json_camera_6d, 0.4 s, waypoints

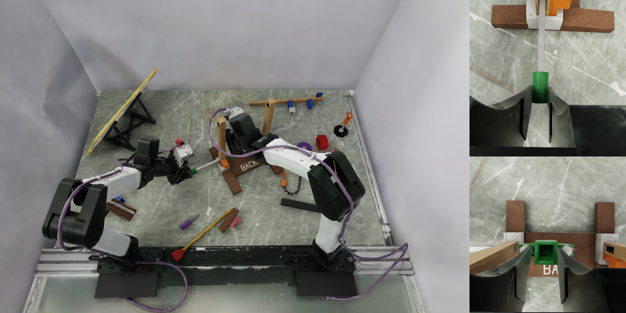R 5 -38 1028, -33 -21 92, 88 -41 22, 35. L -163 57 1014, 75 -2 66, 46 74 -49, 20. Camera 963, 1 -51 -86
{"right": {"position": [0.005, -0.038, 1.028], "rotation": [-0.333, -0.887, -0.321, 0.883, -0.413, 0.223], "gripper": 0.035}, "left": {"position": [-0.163, 0.057, 1.014], "rotation": [0.483, -0.669, -0.565, 0.457, 0.743, -0.489], "gripper": 0.020}}

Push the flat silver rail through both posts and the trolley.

{"right": {"position": [0.005, -0.039, 1.028], "rotation": [-0.334, -0.887, -0.320, 0.883, -0.413, 0.224], "gripper": 0.034}, "left": {"position": [-0.152, 0.050, 1.016], "rotation": [0.475, -0.670, -0.570, 0.458, 0.742, -0.490], "gripper": 0.000}}
